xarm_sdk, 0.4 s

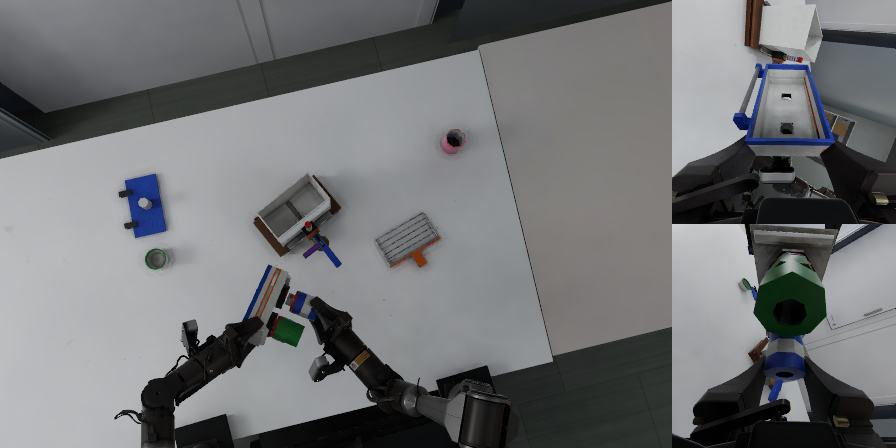R 265 -20 175, 85 49 -18, 36 -30 88, 45. L 250 105 230, 37 -81 -46, 38 -32 87, 76. Camera 237 -64 1499, 15 -3 -99, -22 -98 0
right.set_servo_cartesian([264.7, -19.5, 175.0, 101.8, -25.6, 114.7])
right.set_gripper_position(387)
left.set_servo_cartesian([249.7, 104.7, 230.3, 117.8, 11.0, 30.3])
left.set_gripper_position(647)

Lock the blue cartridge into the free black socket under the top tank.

right.set_servo_cartesian([267.5, -14.6, 177.5, 102.0, -26.3, 114.1])
right.set_gripper_position(0)
left.set_servo_cartesian([250.3, 105.4, 230.3, 117.8, 11.0, 30.4])
left.set_gripper_position(296)
